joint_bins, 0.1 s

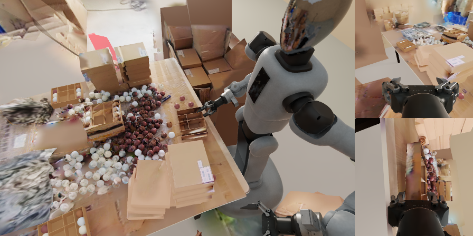R joints -127 75 39 111 -79 17 19, 245 -244 40, 90 26 -34, 35 -1 94, 64. L joints 143 -53 -114 -122 -52 35 51, 297 462 334, 75 -29 -59, -37 -93 -2, 102. Camera 528 584 1138, -10 -60 -80, -99 17 -1

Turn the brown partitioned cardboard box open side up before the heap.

128 121 129 140 142 125 98 183 128 128 128 128 128 128 128 255
